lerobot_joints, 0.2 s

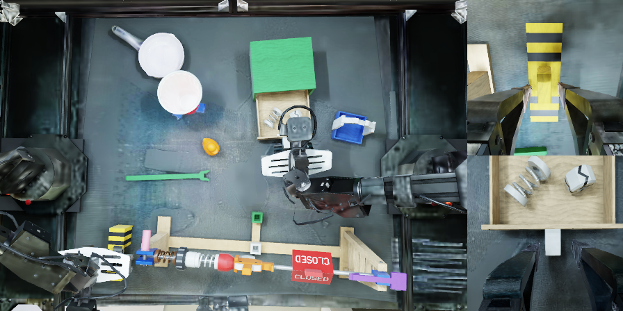R joints 6 8 35 -40 54 118, 73 -138 35, 52 5 -85, 9 -100 0, 33. L joints -42 -10 42 -4 55 53, -182 274 75, -8 1 -100, 4 100 0, 28. Camera -9 -22 846, 7 2 -100, 1 -100 -2
{"right_j1.pos": 5.7, "right_j2.pos": 7.8, "right_j3.pos": 35.2, "right_j4.pos": -40.5, "right_j5.pos": 54.0, "right_j6.pos": 118.5, "right_grip.pos": 51, "left_j1.pos": -41.6, "left_j2.pos": -10.0, "left_j3.pos": 41.9, "left_j4.pos": -4.2, "left_j5.pos": 55.0, "left_j6.pos": 52.5, "left_grip.pos": 43}

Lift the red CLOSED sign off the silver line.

{"right_j1.pos": 5.8, "right_j2.pos": 7.4, "right_j3.pos": 35.2, "right_j4.pos": -40.3, "right_j5.pos": 54.3, "right_j6.pos": 118.2, "right_grip.pos": 51, "left_j1.pos": -41.4, "left_j2.pos": -10.2, "left_j3.pos": 41.5, "left_j4.pos": -4.1, "left_j5.pos": 55.5, "left_j6.pos": 52.2, "left_grip.pos": 44}
